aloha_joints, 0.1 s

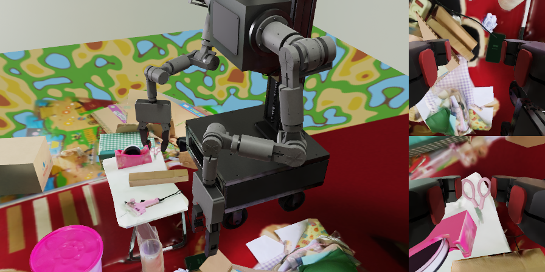R joints 109 -100 67 68 -2 -88 -39, 407 -325 227, 1 0 -100, -89 45 -1, 66. L joints -85 -80 121 -106 -4 93 -34, 410 396 270, 6 0 -100, -1 -100 0, 106. Torso joints 276. Base. Camera 765 1311 1435, -30 -77 -56, -93 36 0
[-1.476, -1.391, 2.104, -1.856, -0.072, 1.626, -0.596, 1.00, 1.896, -1.745, 1.173, 1.182, -0.036, -1.542, -0.683, 0.62, 0.276, 0.000, 0.000, 0.000]

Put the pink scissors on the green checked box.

[-1.476, -1.391, 2.104, -1.856, -0.072, 1.626, -0.596, 1.00, 1.894, -1.743, 1.167, 1.180, -0.035, -1.537, -0.678, 0.53, 0.276, 0.000, 0.000, 0.000]
